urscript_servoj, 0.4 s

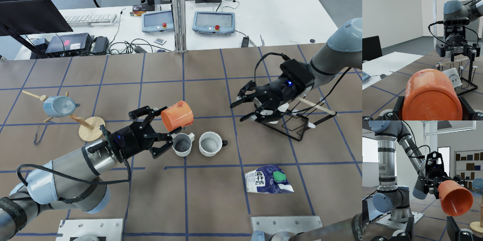R joints 72 -68 92 -24 -43 -181, 421 -163 312, -42 91 0, 91 42 0, 45. L joints -89 -92 -146 36 34 23, 405 26 309, 54 -81 -22, -84 -54 -6, 68. Camera 224 -15 697, 41 4 -91, -2 -100 -5
servoj([1.2511, -1.1893, 1.6022, -0.4199, -0.7487, -3.1533]) # right
rq_move(125) # right
servoj([-1.5550, -1.6071, -2.5522, 0.6256, 0.5946, 0.3934]) # left
rq_move(56) # left

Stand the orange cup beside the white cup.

servoj([1.3315, -1.1543, 1.6166, -0.3646, -0.6805, -3.2302]) # right
rq_move(140) # right
servoj([-1.6161, -1.8214, -2.4949, 1.0701, 0.5659, 0.0830]) # left
rq_move(173) # left
